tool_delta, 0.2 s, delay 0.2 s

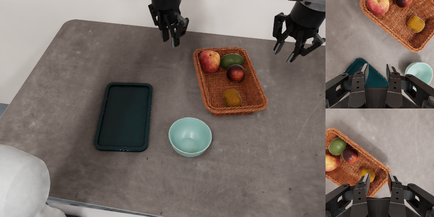R 333 486 582, -8 100 5, 66 9 -75, 34. L 22 481 633, 11 99 -2, 65 -9 -76, 34. Camera 713, 0 78 62, 100 0 0

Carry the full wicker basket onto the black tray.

R520469537503495474501 L549505541498501473499
